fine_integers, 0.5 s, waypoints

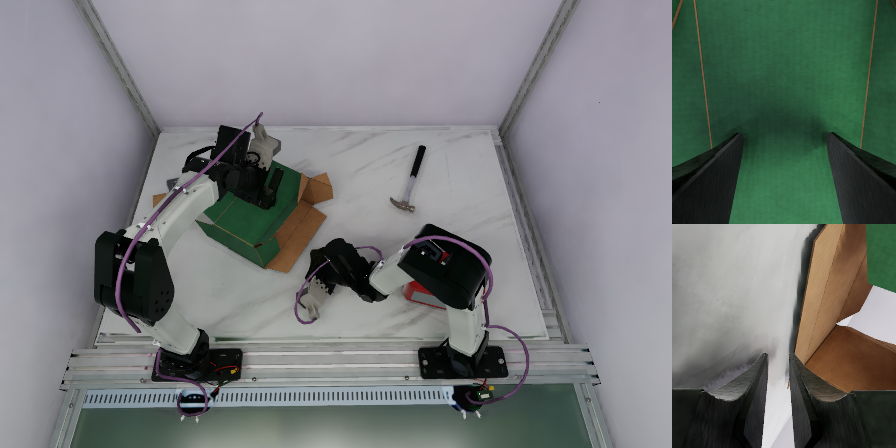R 278 42 17, 40 68 -61, 27 54 79, 18. L 381 171 163, 52 -31 -79, -51 -86 0, 69. Camera -184 -6 960, 51 -1 -86, -1 -100 0
27795,4155,1737,6374,25325,12385,1848,38141,17077,16270,27197,-7472,9231,6910

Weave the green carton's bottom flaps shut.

26948,3245,5936,9958,26932,15043,4646,36397,17761,13952,27795,-7550,7680,6950
